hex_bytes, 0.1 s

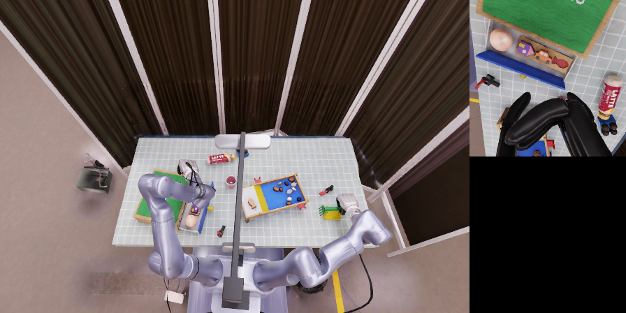R 536 1256 427, -33 94 -11, -3 11 99, 21, tips -26 95 104, -49 114 133, -43 80 79, -55 82 65, -70 76 55. L -227 1082 530, 11 99 -3, -17 4 99, 49, tips 29 88 119, 51 124 139, 44 69 83, 55 73 67, 70 70 57. Camera 1348, -1 86 51, 100 1 0

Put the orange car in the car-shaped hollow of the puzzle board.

7F880881B800800800FFF800800800800800800800800800800800800800800800800800800800800800814800800800800800800800800800800800800800800800
